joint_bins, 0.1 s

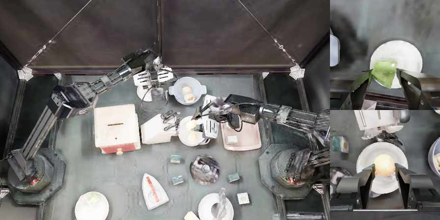R joints -31 -4 34 17 39 142, 160 -120 96, 2 40 -92, 100 -9 -1, 31. L joints 42 49 -40 -1 83 117, 353 33 28, -2 2 -100, -22 98 2, 39. Camera -169 1 1036, 38 -1 -92, -2 -100 1

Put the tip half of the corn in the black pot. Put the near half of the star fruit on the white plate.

128 128 128 128 128 128 0 128 127 129 128 127 128 218
